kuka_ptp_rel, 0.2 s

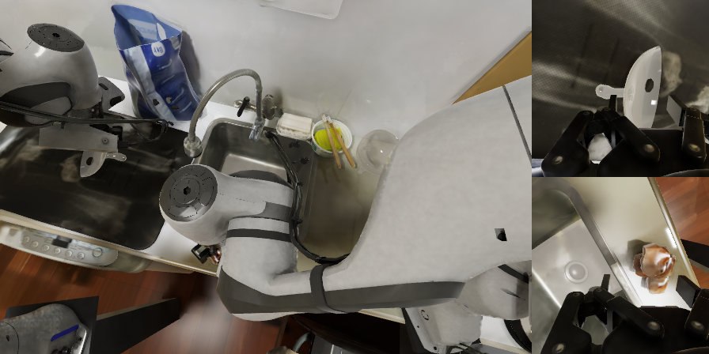R joints 58 18 14 -125 -8 140 37, 171 44 280, 0 -5 -100, -63 77 -4, 89. L joints 1 12 -18 -137 32 135 -44, 454 390 272, -3 34 -94, -1 94 34, 70. Camera 73 2 885, 38 -10 -92, -12 -99 6

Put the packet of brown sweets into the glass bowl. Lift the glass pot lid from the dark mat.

R: PTP_REL {A1 0.51, A2 0.77, A3 -0.09, A4 0.38, A5 -0.09, A6 1.12, A7 1.69}
L: GRIP(69.9)
